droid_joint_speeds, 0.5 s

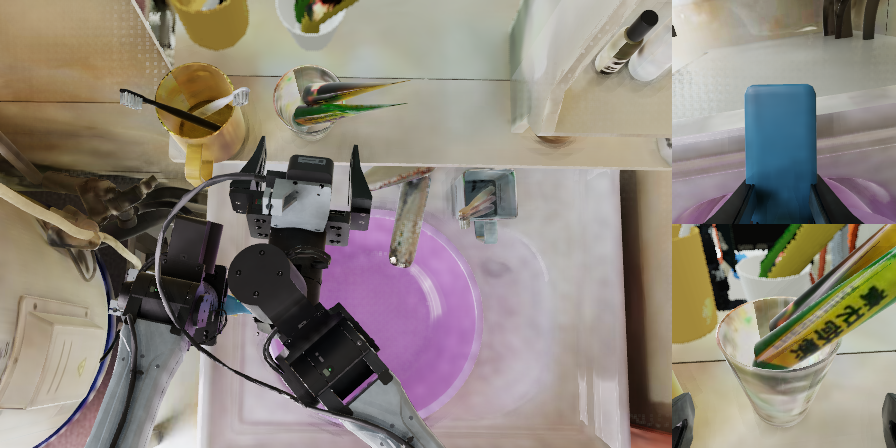R joints 42 116 115 -17 45 14, 500 36 352, 97 -8 -22, -8 -100 -1, 94. L joints -11 108 84 -61 0 -94, 361 181 81, 8 -1 -100, 99 -13 8, 25. Camera 290 -2 1139, 17 1 -99, 1 -100 -1

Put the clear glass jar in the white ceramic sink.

[-0.14, 0.34, 0.46, -0.08, -0.14, -0.05, 0.04, 0.00, 0.00, 0.00, 0.00, 0.00, 0.00, 1.00]
